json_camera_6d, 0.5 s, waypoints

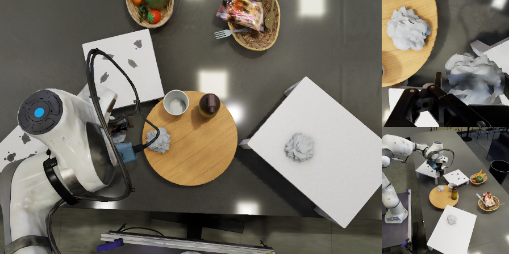R -216 14 722, 1 11 99, -95 31 -2, 78. Camera 899, -1 -8 -100
{"arm": {"position": [-0.216, 0.014, 0.722], "rotation": [0.309, 0.946, -0.104, -0.951, 0.308, -0.023], "gripper": 0.078}}

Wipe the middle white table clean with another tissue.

{"arm": {"position": [-0.381, -0.021, 0.769], "rotation": [0.700, 0.711, -0.070, -0.714, 0.698, -0.051], "gripper": 0.039}}
